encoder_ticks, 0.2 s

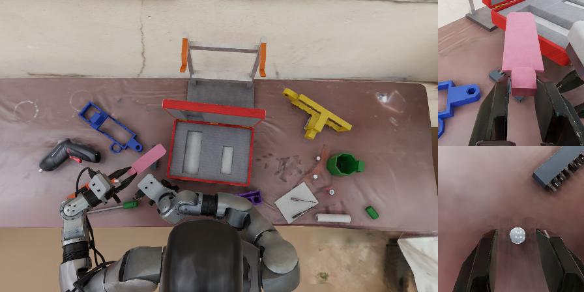R joints -61 18 65 18 77 47 -59, 167 180 23, 40 42 -82, 73 -68 1, 31. L joints 26 58 25 -2 -46 -8 -63, 200 246 111, 62 -70 -35, -75 -66 -1, 20. Camera 158 2 860, 17 -1 -98, 4 -100 2
1359,2248,2791,2252,2928,2588,1376,31,2339,2712,2327,2026,1519,1952,1332,20

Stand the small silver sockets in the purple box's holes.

1357,2249,2791,2255,2928,2588,1376,0,2339,2712,2327,2026,1519,1952,1332,0
